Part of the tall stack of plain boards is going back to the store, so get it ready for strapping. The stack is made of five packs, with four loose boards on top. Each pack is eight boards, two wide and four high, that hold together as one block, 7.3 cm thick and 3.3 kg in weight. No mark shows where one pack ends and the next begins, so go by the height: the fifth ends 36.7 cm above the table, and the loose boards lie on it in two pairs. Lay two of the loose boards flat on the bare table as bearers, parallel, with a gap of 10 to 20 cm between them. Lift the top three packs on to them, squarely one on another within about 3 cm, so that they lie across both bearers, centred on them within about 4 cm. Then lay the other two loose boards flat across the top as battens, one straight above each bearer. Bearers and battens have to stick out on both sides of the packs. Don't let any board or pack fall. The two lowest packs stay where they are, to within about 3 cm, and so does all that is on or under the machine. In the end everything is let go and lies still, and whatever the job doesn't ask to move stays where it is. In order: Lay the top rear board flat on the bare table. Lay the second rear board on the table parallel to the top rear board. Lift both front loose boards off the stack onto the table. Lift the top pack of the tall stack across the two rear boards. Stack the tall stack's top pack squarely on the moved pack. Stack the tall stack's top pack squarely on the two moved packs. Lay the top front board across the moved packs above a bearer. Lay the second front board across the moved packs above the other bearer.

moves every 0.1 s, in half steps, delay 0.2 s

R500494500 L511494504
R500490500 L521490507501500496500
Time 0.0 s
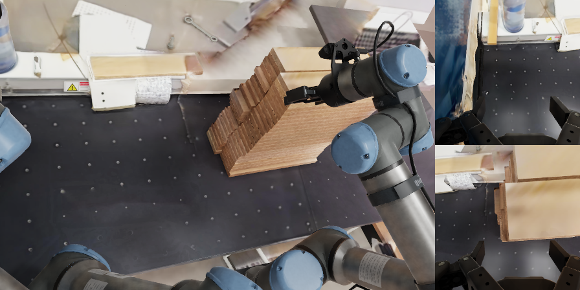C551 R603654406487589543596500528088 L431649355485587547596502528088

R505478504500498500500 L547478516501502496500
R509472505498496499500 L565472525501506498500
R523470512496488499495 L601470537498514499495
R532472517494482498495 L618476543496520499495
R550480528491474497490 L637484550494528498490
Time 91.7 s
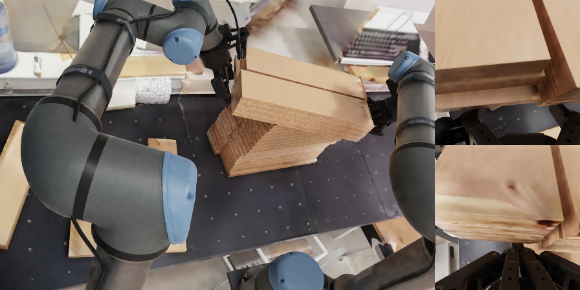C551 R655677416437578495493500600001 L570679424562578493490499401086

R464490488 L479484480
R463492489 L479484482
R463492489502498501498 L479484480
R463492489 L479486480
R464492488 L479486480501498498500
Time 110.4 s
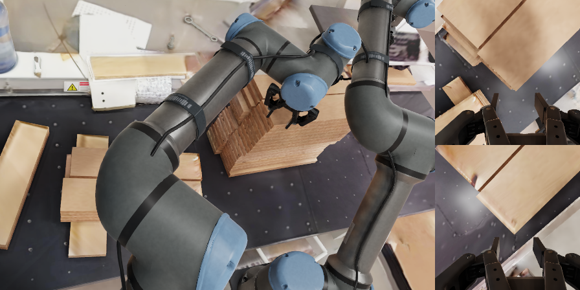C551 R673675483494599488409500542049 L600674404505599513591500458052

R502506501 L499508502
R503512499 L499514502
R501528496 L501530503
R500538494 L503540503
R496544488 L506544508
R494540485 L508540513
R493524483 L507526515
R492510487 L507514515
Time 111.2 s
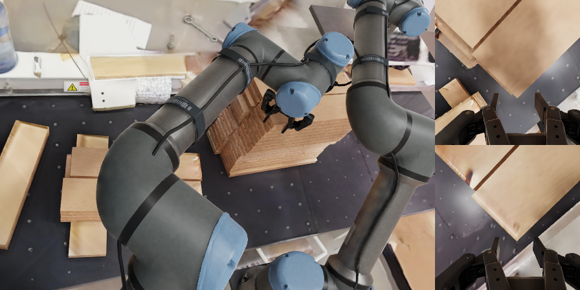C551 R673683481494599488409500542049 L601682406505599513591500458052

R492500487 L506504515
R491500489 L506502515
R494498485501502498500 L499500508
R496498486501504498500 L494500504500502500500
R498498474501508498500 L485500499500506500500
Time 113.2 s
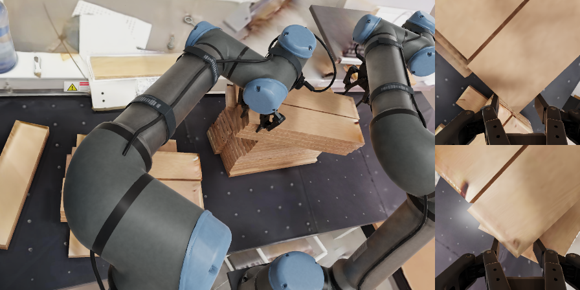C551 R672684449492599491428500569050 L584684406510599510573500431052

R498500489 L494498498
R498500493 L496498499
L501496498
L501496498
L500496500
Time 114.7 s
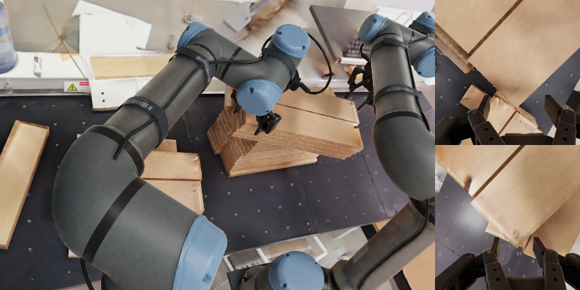C551 R674679447489599490431500573049 L580681404511599511569500428087

R509474444483550526460 L478478562518528479500
R510486434481558531467 L476490570520534473500
R513500426481566538483 L469502578520538467500
R514508429486566540492 L469508578521540465500
R512522428490568541500 L468522574519540464500
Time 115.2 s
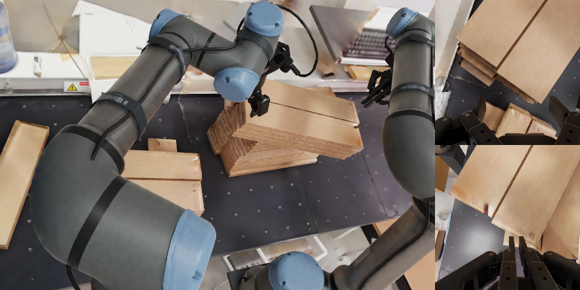C551 R676673436465593486462500593001 L575675417531593519552500415086

R511532432494566542500 L471534572516540465500
R503548444498554535500 L480558557510532472500
R498560457501542528499 L489568545506526477500
R493554477501524515499 L500562525503514486500
R496542488499514508499 L501548515501508492500
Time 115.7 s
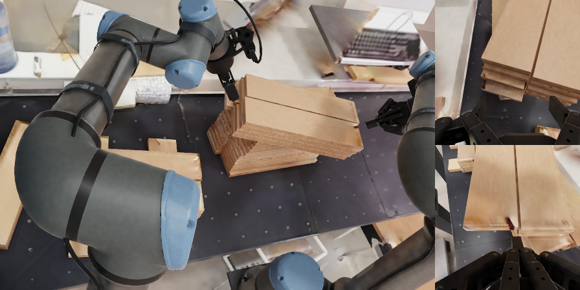C551 R678682422437578505507499600001 L570683431558580517527501404086

R497518497 L502528505
R499508497 L499516502
L500506500
L500506500
L500506500
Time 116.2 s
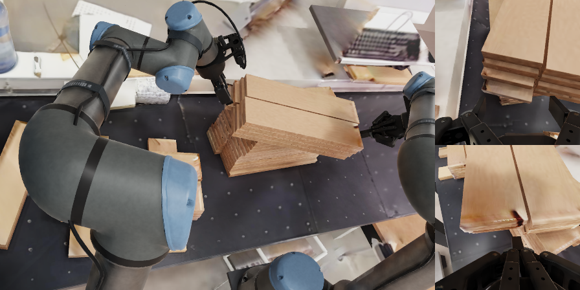C551 R677687420435575509513500599001 L570688433561578515524500403086

L500506500
L500504500
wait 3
R498508499 L500510500
R494518498 L502520501
R490538499 L504540501
R485550499500502500499 L506552502
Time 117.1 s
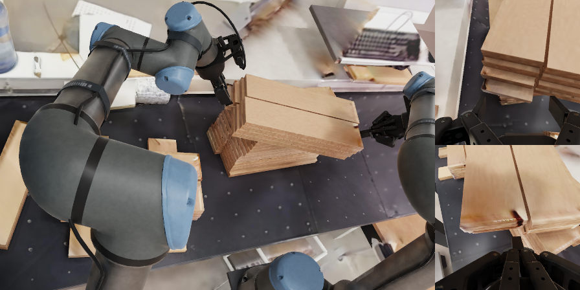C551 R677688420435575509514500599001 L570690433561578515524500403086

R482562498 L504564501
R480566497 L503564503500502500500
R479560499 L504560501
R481554500 L504552501
R472538501 L517534500
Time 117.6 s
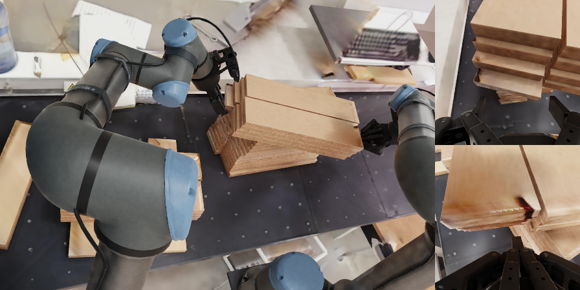C551 R674700420435576510515500599001 L570703434561578514523500403086

R464524500 L530520500503502499500
R463508502 L536506500
R470502500 L530502500
R483498500 L519494500
R490496499 L510492501
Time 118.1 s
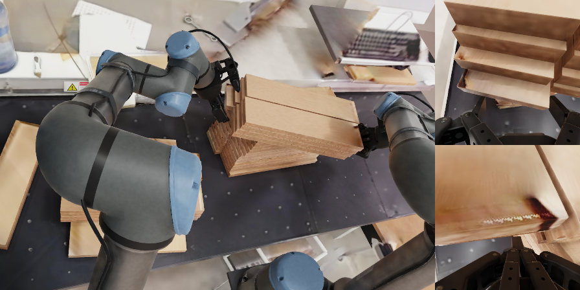C551 R667705420435575510515500599001 L576708433562577515522501402086

R496494501 L504488501
R496492501 L504488499
R495490502 L504486499
R495488502 L506482500
R495486502 L506476500
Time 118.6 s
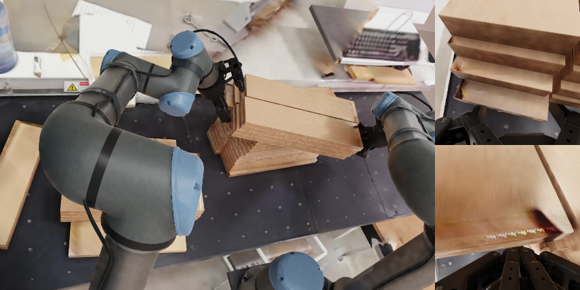C551 R666704420435576509515501599001 L577707433562577514522500403086

R495484502 L509472499
R494478504 L509466499
R496474505 L509464499
R494472504 L507462498
R494472504 L507462498
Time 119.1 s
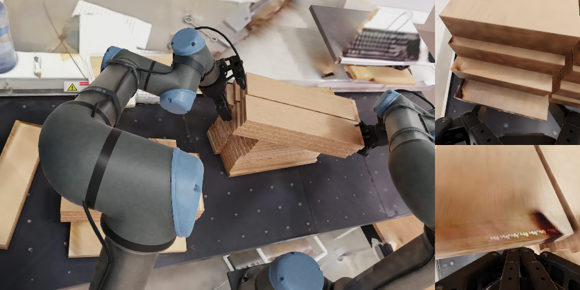C551 R666701420435576509515501599001 L577705434561578514523500403086

R495478502 L507466498
R494480504 L509470499
R495488502 L509478499
R495492502 L509480499
R495494502 L509484499
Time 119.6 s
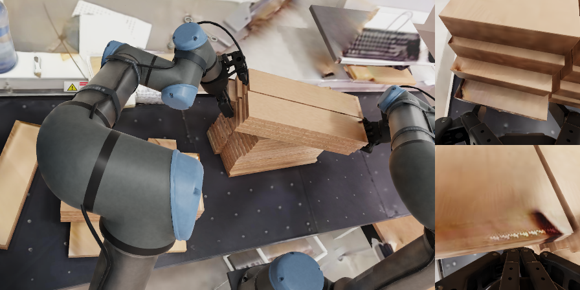C551 R666698420435576509515501599001 L577701434561578514523500403086

R495496502 L509484499
R495496502 L509484499
R495496502 L509484499
R495496502 L507484498
R495496502 L507484498
R489492501 L504482495
R484488499 L500478494
R474486495 L489476490
R468486495 L483476488
R462486493 L478476484
R462484493 L480474485
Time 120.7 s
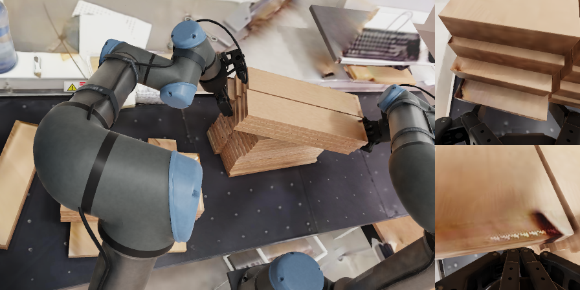C551 R663696419436576509515501599001 L574700432561578514523500403086

R463484491503500503499 L480474485
R465484492 L480474485
R474488495 L489478488
R473492497 L489482488501500496500
R472494496 L488484487
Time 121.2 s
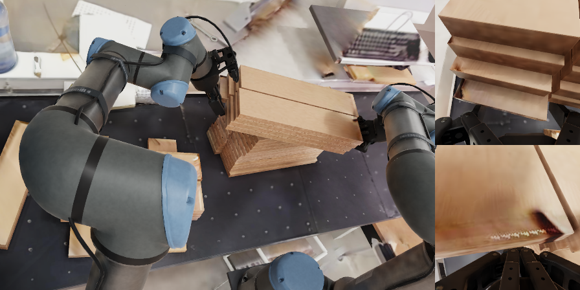C551 R657694416435575510515500599001 L567697430561578514523500403086

R463492491502498501499 L479484482
R463490491 L479482482
R463492491 L479484482
R465494492501498503499 L479482482503500499500
R465492492 L478482484
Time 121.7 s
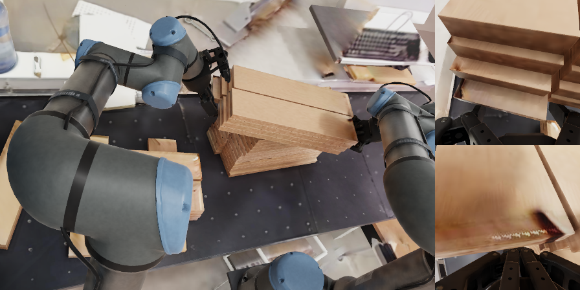C551 R651694414435576509514500599001 L562697427561578515523500403086

R465492492 L479484482
R463492491 L478486484
R463494491 L479486482
R463494491501498503499 L478486484501500496500
R463494491 L479488482
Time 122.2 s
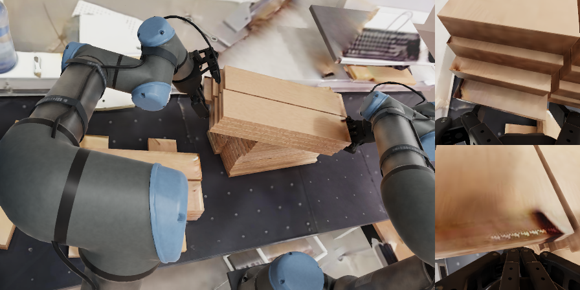C551 R645693412435575509514500599001 L555696424561578515524500403086

R463494491 L479488482503498499500
R463494491502498501499 L478486484
R463494491 L478486484
R465494492 L478486484
R474496495 L488484485
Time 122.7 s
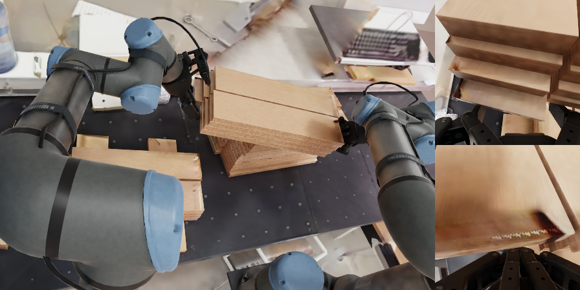C551 R638693409435576508512500599001 L549696421560578516526500403086

R474496495 L482474479504502495500
R452490492501498503499 L484490490
R432486489 L476488483
R419480489504496506499 L474474478504500495500
R394480482502494505499 L470462471505500493500
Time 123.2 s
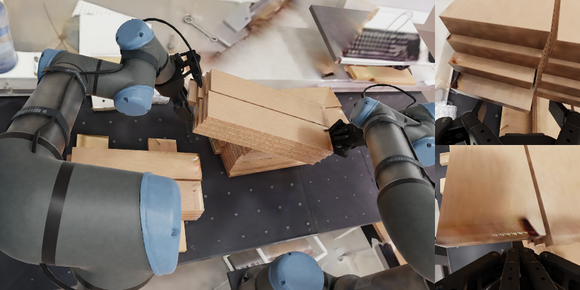C551 R641695408436577508513501599001 L544699419559579515526499403086

R378472481503494510500 L464454464505500491500
R500500500500500500499 L500500500500500500500
R500500500500500500499 L500500500500500500500
R503502503 L509504499
R516500510 L522504510
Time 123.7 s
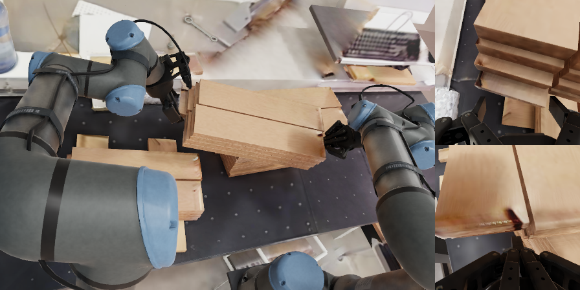C551 R636695406439579507512500599001 L536702418556582516528500404086

R509502503
hold
hold
hold
L504496501
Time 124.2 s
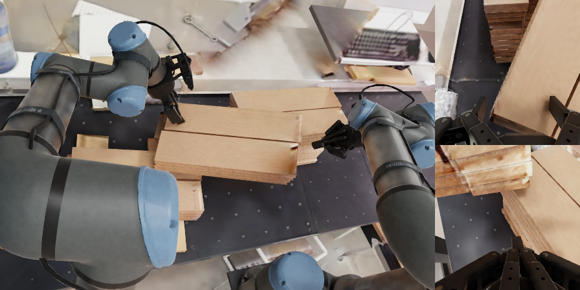C551 R638695407439578508513500599001 L538703419556581515527499404086

L504496501
L504496501
hold
hold
R495502496501502504499
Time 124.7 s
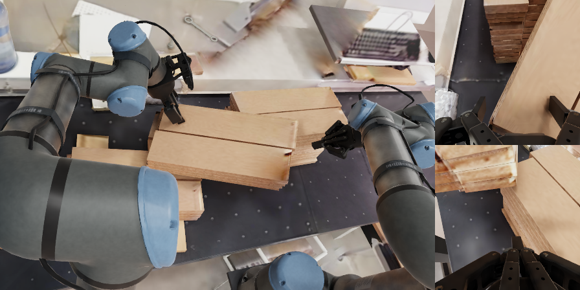C551 R638695407438578508512500599001 L539703419556581515527499404086

R491504490499504508499
R479508482501508515499
R471510475504510520499
R461514472505512527499
R457512470507512530499
R452512475507514530499
R449512476508514530499
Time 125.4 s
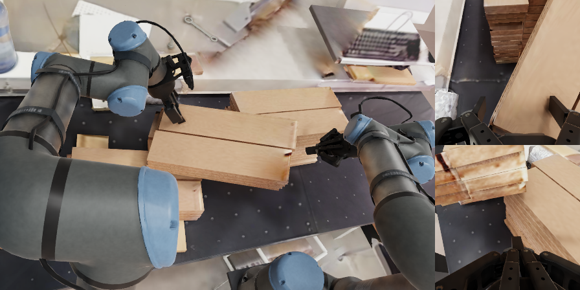C551 R632698401427567514520500598001 L539702419556581515527499404086

R447508488507512528499
R444504496507510523499
R446500509505506517499
R447500511502504511499
R455496514502502507499
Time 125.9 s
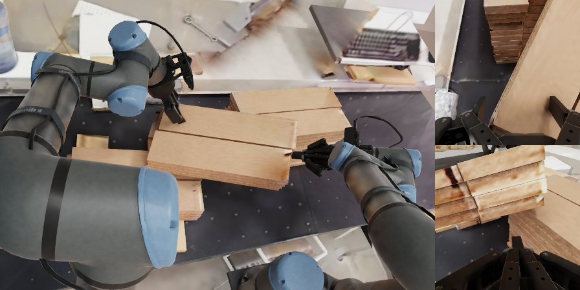C551 R620700399417550525528500596001 L539702419556581515527499404086

R457494513
R469490510
R478488507
R490486503
R496486501
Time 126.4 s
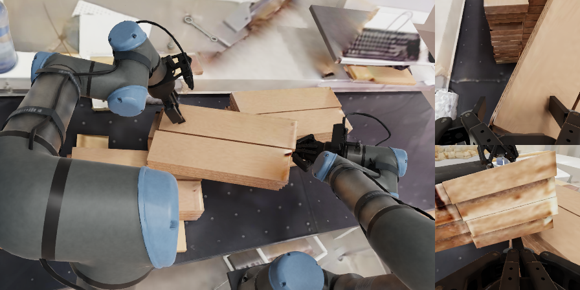C551 R612699401416548526529500596001 L539702419556581515527499404086

R498486499
R498486499
R497486501
R497482503
R497482503
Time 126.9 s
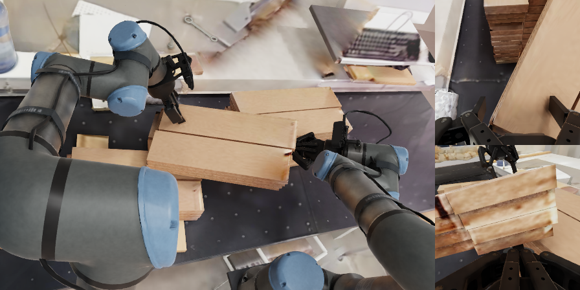C551 R611697401416548526529500596001 L539702419556581515527499404086

R496482501
R496484501
R496484501
R497490501
R499492502
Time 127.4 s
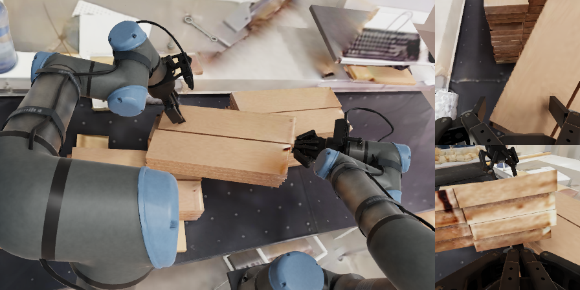C551 R611694401416548526529500596001 L539702419556581515527499404086

R499496502
R499496502
R499496502
R499496502
R499496502
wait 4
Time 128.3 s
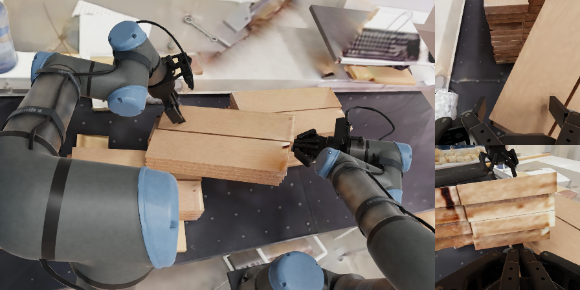C551 R610693401416548526529500596001 L539702419556581515527499404086

L500498500501504503500
L498494499503506503500
L497490501502514507500
L496486501499520510500
L492484504497532514500
L490486503497538516500
L487488506498544518500
L487490508500546519500
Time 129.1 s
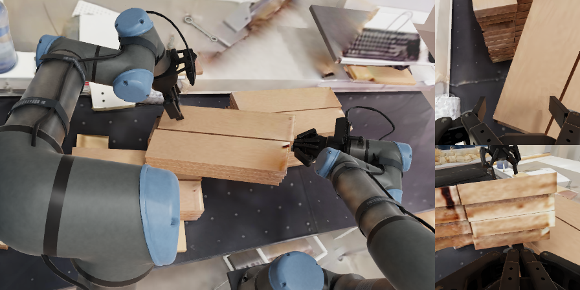C551 R610693401416548526529500596001 L538699420551586505509501400086

L484496509502548520495
L484498509502548518495
L484500509504548518493
L483502511504548518500
L485506512507550517495
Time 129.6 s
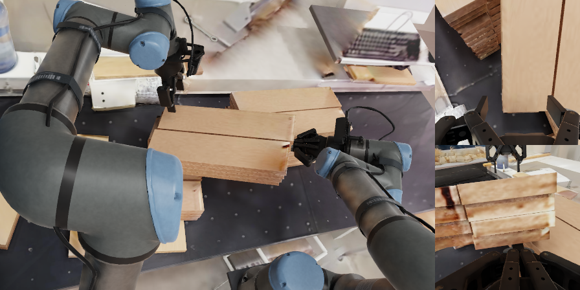C551 R610693401416548526529500596001 L534696421537592490472501404081

L485508512507550517500
L486510510507550515495
L486510510509548516500
L486516510510548514500
L489518509511546512500
